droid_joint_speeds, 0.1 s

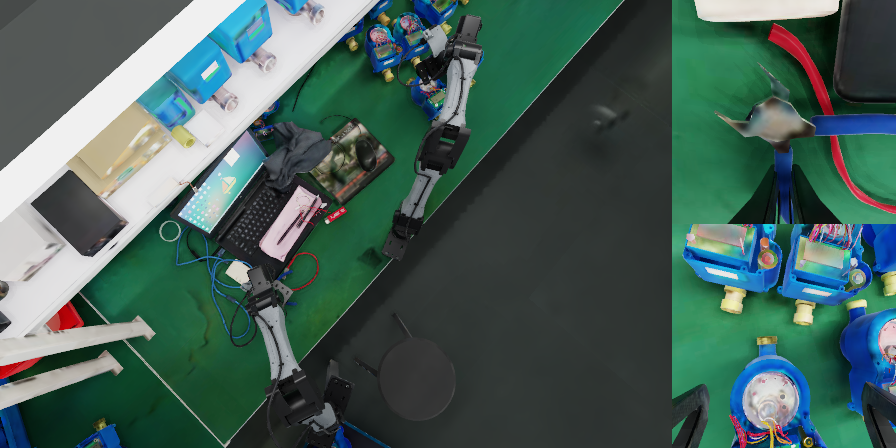R joints -82 118 116 -61 -18 -46, 119 -798 186, 36 -39 -85, -55 -82 14, 98. L joints -42 117 85 -57 -1 -30, 286 52 30, 3 -1 -100, -21 -98 0, 9. Camera 127 -42 1223, 7 -16 -98, -92 -38 0

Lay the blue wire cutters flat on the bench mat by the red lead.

[0.00, 0.00, 0.00, 0.00, 0.00, 0.00, 0.00, -0.01, 0.01, 0.00, 0.03, -0.01, -0.01, 1.00]
